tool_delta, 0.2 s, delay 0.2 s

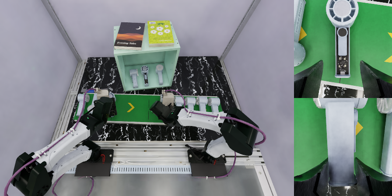R 102 790 354, 6 73 68, 100 -3 -5, 37. L -237 749 369, -9 60 79, 99 1 11, 57. Camera 853, -1 86 51, 100 1 0

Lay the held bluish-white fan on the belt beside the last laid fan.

R487508511500500501463 L475504527499504497501
